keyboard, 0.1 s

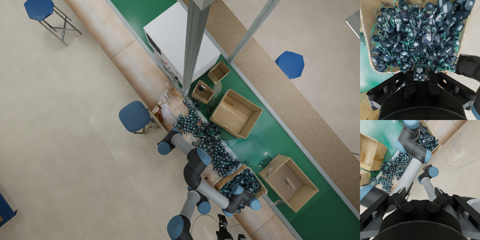R 218 830 -537, 0 100 0, -11 0 -99, 85. L 516 1298 -526, 0 100 0, -77 -1 -63, 32. Camera 1510, 0 100 5, 100 0 0

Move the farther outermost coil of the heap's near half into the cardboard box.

L> f1 s2 x32
